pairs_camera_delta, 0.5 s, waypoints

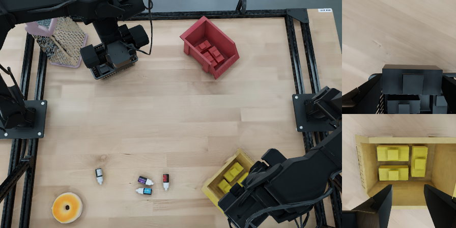R 190 177 646, -1 23 97, -73 66 -17, 32. L -151 -160 769, 8 42 90, -90 42 -11, 57. Camera 802, -1 -25 -97

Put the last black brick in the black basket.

R: position x=+0 y=+0 z=+0 grip=-1 | L: position x=-24 y=-28 z=+11 rotation rx=+0.5 ry=-0.9 rz=-1.3 grip=-12
